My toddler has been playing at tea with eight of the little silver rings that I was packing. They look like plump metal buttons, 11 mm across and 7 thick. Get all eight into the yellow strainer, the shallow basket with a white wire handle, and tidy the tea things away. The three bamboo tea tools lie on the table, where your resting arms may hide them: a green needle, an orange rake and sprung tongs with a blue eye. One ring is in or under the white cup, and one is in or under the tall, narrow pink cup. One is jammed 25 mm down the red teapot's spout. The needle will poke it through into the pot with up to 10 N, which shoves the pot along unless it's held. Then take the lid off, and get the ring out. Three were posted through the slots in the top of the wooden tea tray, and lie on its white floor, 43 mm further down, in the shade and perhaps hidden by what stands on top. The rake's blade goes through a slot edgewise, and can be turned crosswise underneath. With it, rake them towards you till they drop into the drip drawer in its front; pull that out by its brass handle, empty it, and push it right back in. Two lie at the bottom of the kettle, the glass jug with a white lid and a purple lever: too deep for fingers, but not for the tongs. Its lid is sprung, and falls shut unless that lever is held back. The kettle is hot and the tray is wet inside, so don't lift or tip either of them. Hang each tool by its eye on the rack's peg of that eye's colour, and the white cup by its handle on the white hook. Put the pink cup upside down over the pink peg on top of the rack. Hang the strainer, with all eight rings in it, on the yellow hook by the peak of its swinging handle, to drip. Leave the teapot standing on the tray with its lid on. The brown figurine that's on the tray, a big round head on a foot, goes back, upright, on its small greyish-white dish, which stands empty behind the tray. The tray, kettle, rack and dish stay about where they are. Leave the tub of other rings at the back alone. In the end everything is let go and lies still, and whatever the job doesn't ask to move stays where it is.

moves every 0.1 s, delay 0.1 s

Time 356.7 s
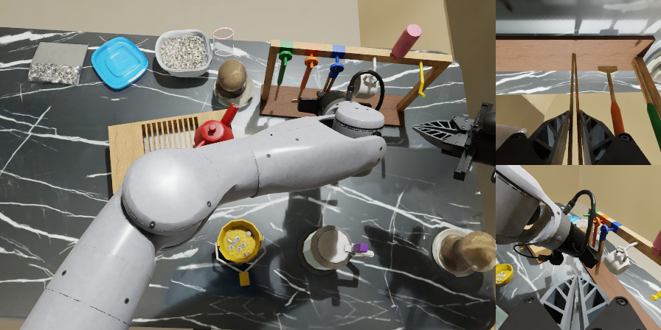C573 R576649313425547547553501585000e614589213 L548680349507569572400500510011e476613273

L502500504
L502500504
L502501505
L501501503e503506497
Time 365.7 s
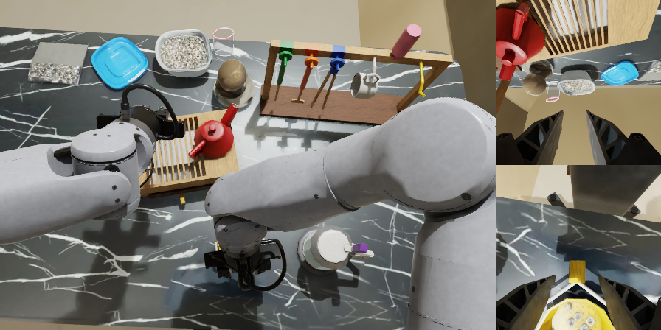C573 R502703252504593463401501489047e548583276 L461659330507569572400500510025e388592253

R501506497
R501506498
R501506497
R501505497
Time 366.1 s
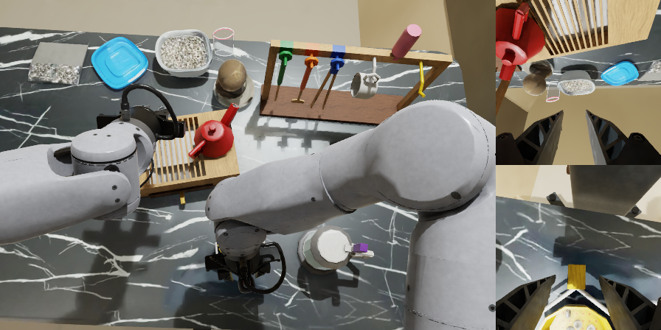C573 R502705251505593463401501489047e548585277 L461659330507569572400500510025e388592253

R501505497
R501505498
R501505498
R501504499
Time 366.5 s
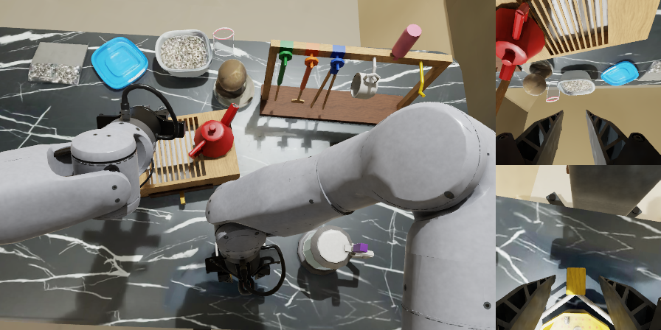C573 R502707250505593463401501489047e547586277 L461659330507569572400500510025e388592253

R501502499500500500462
R501501500500500500462
R501500499500500500476
R501500499500500500490
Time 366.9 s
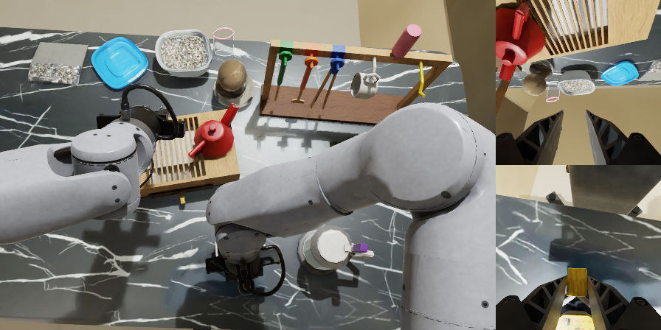C573 R502707250504593463401501489019e547587277 L461659330507569572400500510025e388592253

R501500499500500500490
R501500500500500500490
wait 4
R501476500492500499490
R501452499485500498490
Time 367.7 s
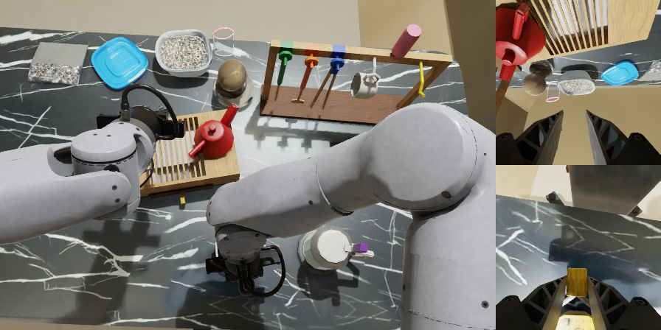C573 R503706249505591460401501489019e548586277 L461659330507569572400500510025e388592253

R500445510486505500490
R503447513487508500490
R509457517490513501490
R512465519493517503490
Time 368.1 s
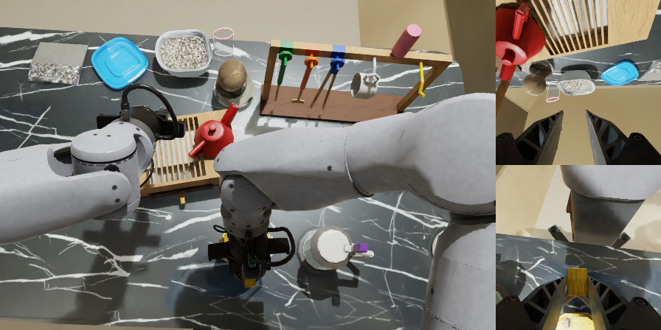C573 R504685250502580440400500497019e554577274 L461659330507569572400500510025e388592253

R516468518493519502490
R516468517493519502490
R515469518494518503490
R515469518494518503490e539495482
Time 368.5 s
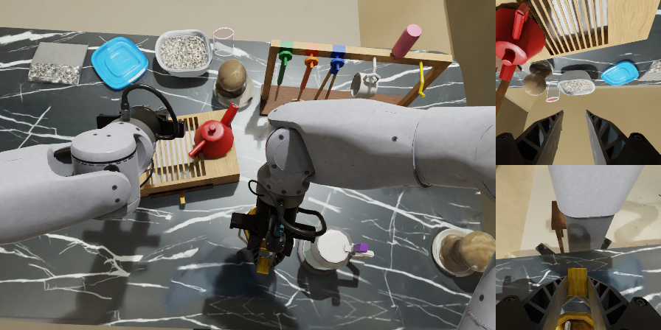C573 R510671256483573434403497522019e568571268 L461659330507569572400500510025e388592253

R515469517493519502490e538498481
R514468517493519503490
R516471518493519503490
R516473518494519503490
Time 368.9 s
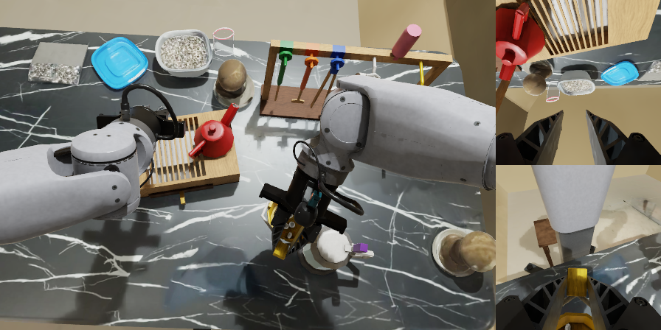C573 R516659261463564433412498547019e581569260 L461659330507569572400500510025e388592253

R516478517494519504490
R516480517494518506490
R516484517495518506490
R516487517495519506490
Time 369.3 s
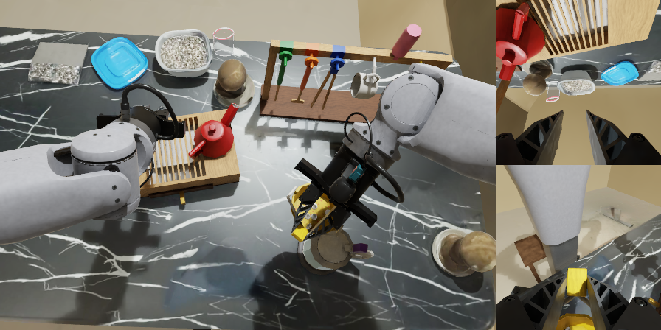C573 R523650267442555440427498568019e591570252 L461659330507569572400500510025e388592253

R516489517495519506490
R517492517496519507490
R516493516496519507490
R516494516496519507490e517509480
